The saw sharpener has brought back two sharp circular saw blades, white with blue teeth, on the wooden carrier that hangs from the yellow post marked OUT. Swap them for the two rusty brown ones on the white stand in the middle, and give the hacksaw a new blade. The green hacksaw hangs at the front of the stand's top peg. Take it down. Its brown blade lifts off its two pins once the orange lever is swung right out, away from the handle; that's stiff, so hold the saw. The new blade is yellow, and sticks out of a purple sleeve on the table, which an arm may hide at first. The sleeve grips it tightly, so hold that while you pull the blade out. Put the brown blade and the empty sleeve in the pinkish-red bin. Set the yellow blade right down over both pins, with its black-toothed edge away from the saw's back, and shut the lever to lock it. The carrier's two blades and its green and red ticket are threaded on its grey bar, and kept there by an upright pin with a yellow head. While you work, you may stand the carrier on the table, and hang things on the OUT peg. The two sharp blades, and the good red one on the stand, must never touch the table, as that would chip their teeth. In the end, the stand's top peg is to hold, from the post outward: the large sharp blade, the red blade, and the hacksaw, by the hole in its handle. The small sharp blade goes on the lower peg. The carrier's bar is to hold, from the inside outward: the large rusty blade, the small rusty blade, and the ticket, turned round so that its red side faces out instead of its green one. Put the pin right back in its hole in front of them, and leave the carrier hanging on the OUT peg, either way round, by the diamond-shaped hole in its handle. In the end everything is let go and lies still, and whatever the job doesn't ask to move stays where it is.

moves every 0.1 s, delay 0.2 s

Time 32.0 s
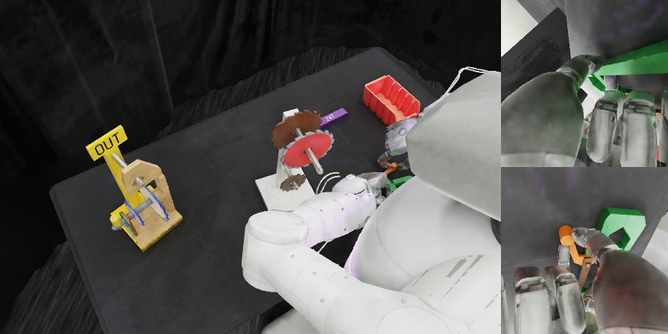C556 R603732408509600497596491472011e673626389 L596734382561578492497513599013e510659315

R495501506 L499502499
R496501506 L499502499
R495501506 L499502498
R497500505 L500502497
R499500504 L500503497
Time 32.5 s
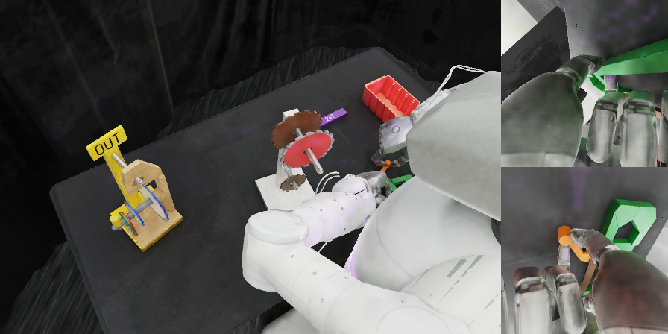C556 R600733410510599496596490473009e671627390 L596734382562579493496512599013e510659315

R499500504 L500503497
R499500504 L501503497
R500500503 L501503496
R500500503 L501503496
R500500503 L501502496
R500500503 L501502496
R500500503 L500503496
R500500503 L501503496
R500500503 L501502496
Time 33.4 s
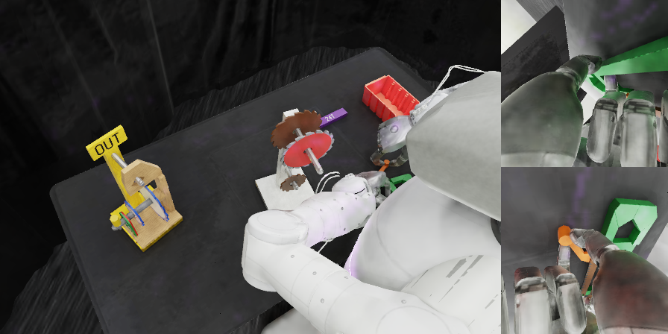C556 R599733410510599497596490472009e670627391 L596734383561579493496512599013e510659315

R500500503 L501502496
R500500503 L501503496
R500500503501500499517 L500503496499501501514
R500500503501500499517 L500502496499501501513
R500500503501500500508 L501502497499501500509
hold
R499495500 L499496500
R499490499 L497491501
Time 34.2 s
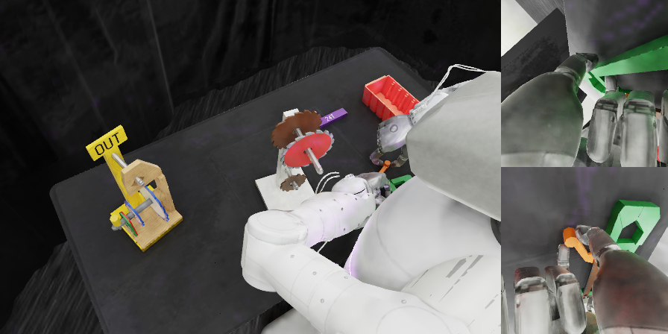C556 R599733411510599498595489472020e670627391 L596734382561579492497513599021e509659315

R497485498498502501500 L493483502500498498500e488500490
R495482498497503501500 L490478501500497495500e484500486
R488489498495508503500 L483479496496495489500
R482496497492513505500 L478478493493493483500
R477500493491519510500 L471475488491490478500
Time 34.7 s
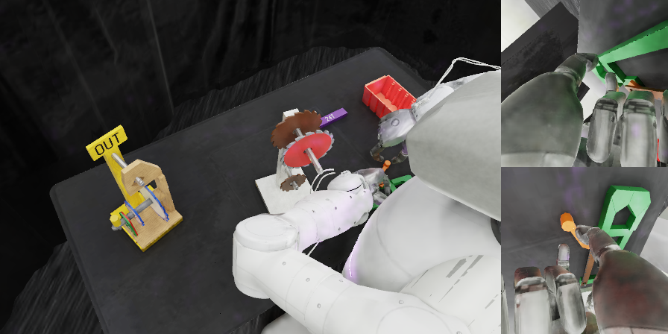C556 R596726410507599492594491466020e672626389 L592726381568573492494517598021e503659309

R474502490492525514500 L465471484489489474500
R479503485491528514500 L464473485490490475500
R484502482490529514500 L467475486491490477500
R495503482490529514500 L474480488493492482500
R504505481490529514500 L480484490494494486500
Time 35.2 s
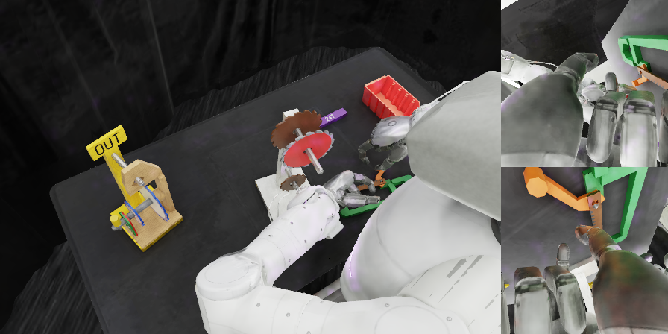C556 R584726404476595479568501427020e673629389 L576711373594533497489539591021e491660291

R512506486492523510500 L487489493496496491500
R515505491494518507500 L491494496499497495500
R511504495496512504500 L496497499
R508503497498507502500
R504501499499503501500
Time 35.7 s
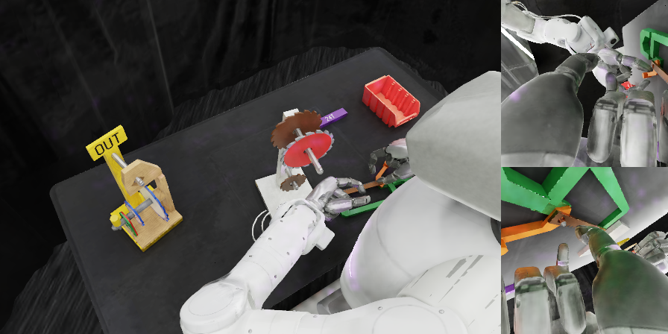C556 R589728397451585481534499406020e677631386 L569706370598518502489547588021e488660282

hold
hold
hold
hold
R498503497501500500500
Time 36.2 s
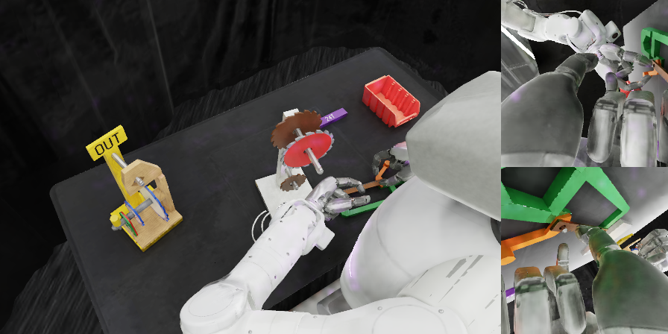C556 R590729397450585482532498405020e677632385 L569706370598518503489546588021e488660282

R496507494502500500500
R494510495
R494511497
R496506498500500500478
R499501499500500500478
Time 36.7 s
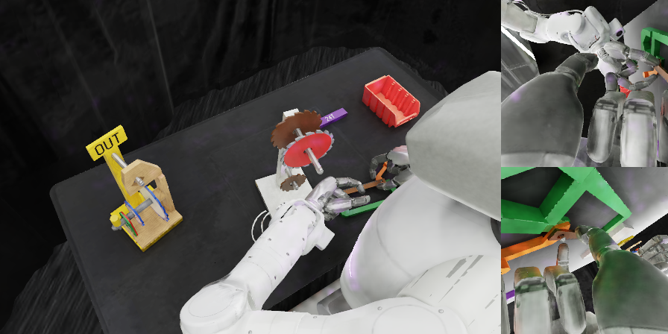C556 R588732395450585483532500405020e675634387 L569706370598518503489546588021e488660282

R500500500500500500489
R500500500500500500489
R500497500500500500489
R500494500
R500491500
R500489500
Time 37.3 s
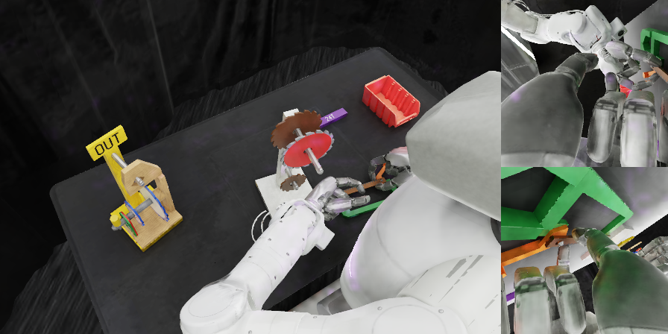C556 R587732395450585483532500405013e675634387 L569706370598518503489546588021e488660282

R500488500
R500488500
R500493501
hold
hold
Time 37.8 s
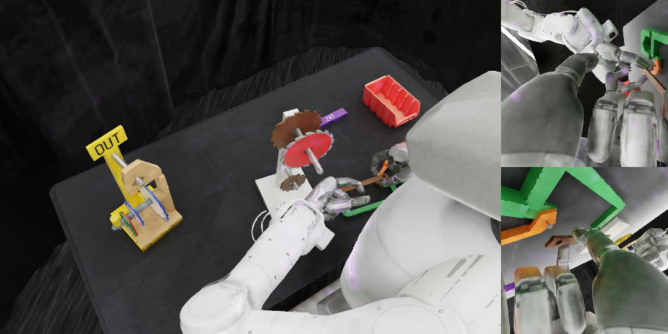C556 R587726395450585483532500405013e677631386 L569706370598518503489546588021e488660282

hold
Re490493509
Re480486517
R499499501e476485518
R498498502e472484518
R496496504e468483519
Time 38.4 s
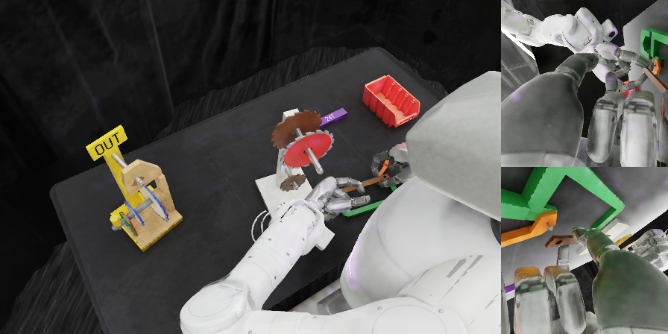C556 R589727394452586482532498405013e672627389 L569706370598518503489546588021e488660282

R494493508502501502490
R495492511503501501490
R500496508
R500497505
R502499503
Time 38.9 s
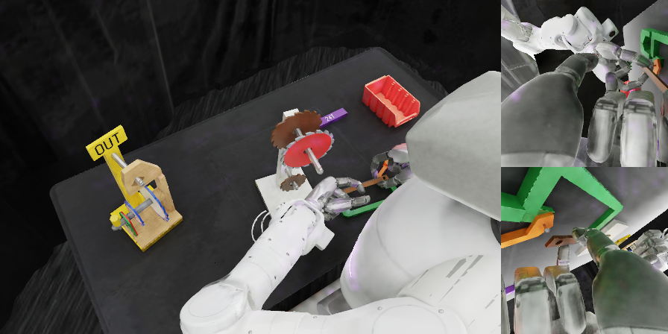C556 R587726394450585482532499405013e666624393 L569706370598518503489546588022e488660282

R504501501
R502501501
hold
hold
hold
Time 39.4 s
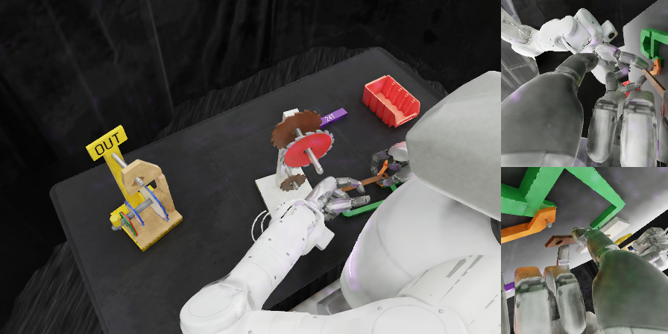C556 R587726395451585483532499405013e664623395 L569706370598518503489546588022e488660282

hold
R500499505501502500490
R499498511501504499490
R500495523501509497490
R500492533501513495490e513499494
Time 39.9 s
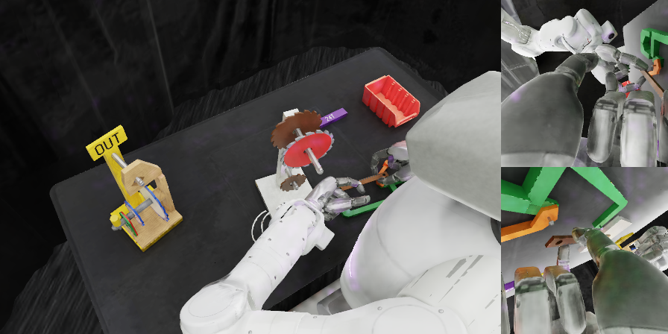C556 R587726398451586485529500404013e664622394 L569706370598518503489546588022e488660282

R507488544501517493490e517497491
R515486552501521491490
R519480552502521490490
R524477550503520489490
R528474547503519489490
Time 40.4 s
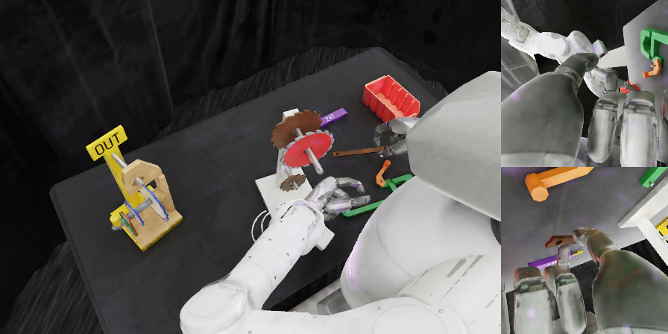C556 R592718422462592503495501400013e665615393 L569706370598518503489546588022e488660282

R528468547504519490490e458446506
R531468545505520490490
R531470542505520490490
R529478536504519490490
R525485532503517489490
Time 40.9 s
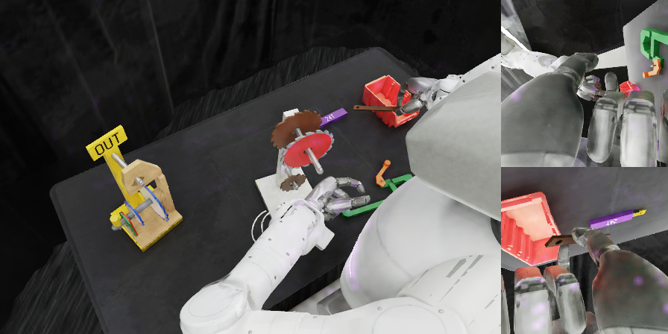C556 R609704447485597520458512410013e648596394 L569706370598518503489546588022e488660282

R519498524501513488490e447495502
R514509517499510488490
R508510510498506491490
R504508505498503494490e473507500
R502504502499502497490e483504499
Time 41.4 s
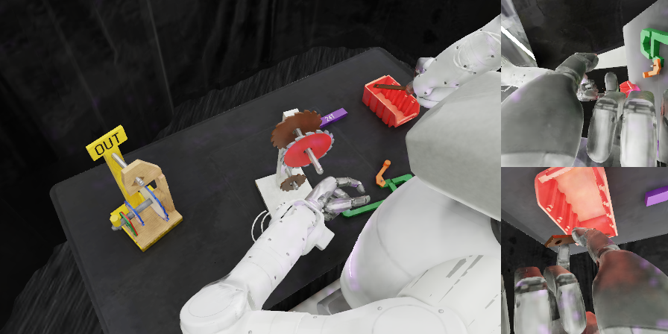C556 R619703459510597522442523422013e627591394 L569706370598518503489546588022e488660282

hold
hold
hold
R500506499500501501490
R499512499499503502490
R498518499499504503490
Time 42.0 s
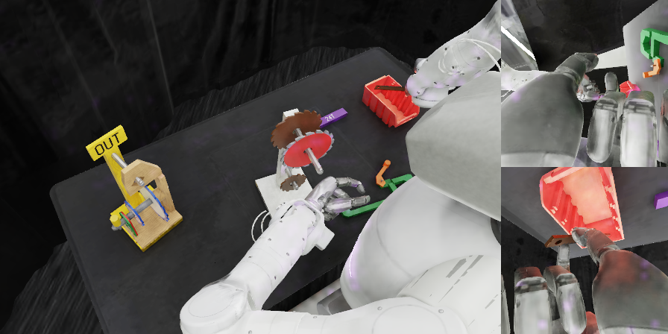C556 R619705460512597521441524423013e621594394 L569706370598518503489546588022e488660282

R498522499499504504490e488517504
R499521499499503503490e483515502
R499517500
R500514500
R500511500
